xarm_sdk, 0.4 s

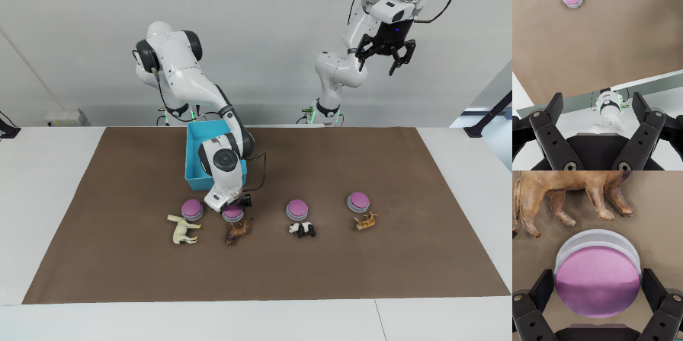R 622 -91 18, -2 0 -100, 7 -100 -1, 87. L 364 372 457, 0 2 -100, -28 -96 -2, 88. Camera 1052 -27 891, -58 3 -81, 2 100 2
right.set_servo_cartesian([621.6, -91.3, 18.3, -179.7, 1.4, 4.0])
right.set_gripper_position(843)
left.set_servo_cartesian([364.1, 372.5, 456.6, -178.9, 0.5, -16.2])
left.set_gripper_position(850)

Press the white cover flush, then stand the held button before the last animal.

right.set_servo_cartesian([620.8, -91.4, 20.6, -179.7, 1.9, 4.0])
right.set_gripper_position(850)
left.set_servo_cartesian([364.2, 372.2, 456.5, -179.0, 0.5, -16.2])
